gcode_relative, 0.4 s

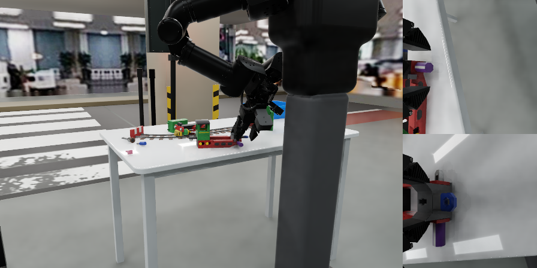R 290 111 48, 17 48 -86, -95 32 0, 48. L 186 144 59, 51 -16 -84, 31 95 0, 49. Camera -729 828 344, 86 -46 -23, -47 -88 0

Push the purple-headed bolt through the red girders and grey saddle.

T1 G91 G1 X0.3 Y-0.2 Z0.0 A0.0 B0.0 C0.0 S60.0
T2 G91 G1 X0.5 Y0.1 Z-0.1 A0.0 B0.0 C0.0 S49.1
